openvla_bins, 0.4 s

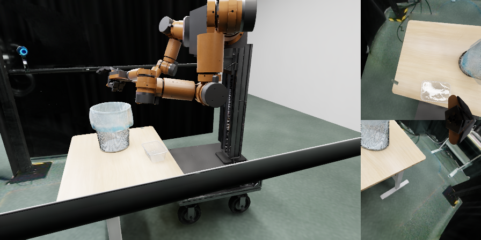R -587 -299 1745, -57 82 -12, 52 24 -82, 150, tips -94 -46 167, -184 -207 115, -160 -231 112, -37 -91 43, -19 -109 35. L -278 -114 1173, 5 95 32, -95 -5 29, 151, tips -95 46 167, -183 207 115, -159 232 112, -37 91 43, -18 109 35. Base. Camera 659, 0 -94 -34

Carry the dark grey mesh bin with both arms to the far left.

119 146 39 143 65 91 255 128 128 128 128 128 128 128 128 128 128 128 128 128 128 128 128 128 128 128 128 128 255 128 128 128 128 128 128 128 128 128 128 128 128 128 128 128 128 128 128
